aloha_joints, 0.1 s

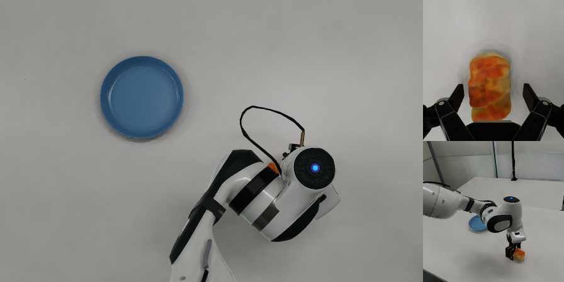R joints -17 20 -17 -109 5 128 57, 518 -346 29, -1 -3 -100, -100 6 1, 88. Camera 464 -177 1195, 11 1 -99, 8 -100 0
[-0.299, 0.354, -0.305, -1.900, 0.085, 2.234, 0.994, 1.00]

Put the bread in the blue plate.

[-0.318, 0.384, -0.288, -1.884, 0.126, 2.246, 0.949, 0.55]
